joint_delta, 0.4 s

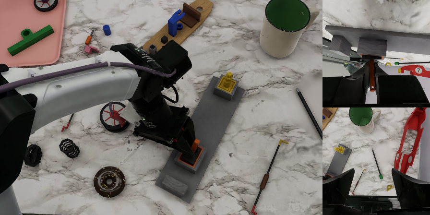R joints 3 65 74 -53 0 0, 290 -299 270, 71 2 -71, 2 -100 -1, 87. L joints -44 112 73 -51 26 -108, 194 -17 60, -29 -33 -90, 89 -43 -13, 10. Camera 1 -1 697, 41 6 -91, 4 -100 -5

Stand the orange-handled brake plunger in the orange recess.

L514463411624528519490
